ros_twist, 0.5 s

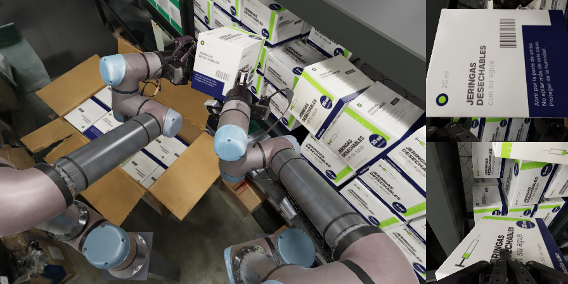R 469 -119 427, 96 -15 -22, -21 11 -97, 1. L 555 18 420, 60 -71 -38, -36 18 -91, 88. Camera -114 -37 990, 52 1 -85, 1 -100 0

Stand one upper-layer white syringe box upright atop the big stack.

right_twist: {linear: {x: -0.025, y: -0.041, z: 0.000}, angular: {x: -0.13, y: -0.21, z: -0.13}}
right_gripper: {position: 0.000}
left_twist: {linear: {x: -0.009, y: -0.053, z: 0.001}, angular: {x: -0.14, y: -0.21, z: -0.13}}
left_gripper: {position: 0.088}
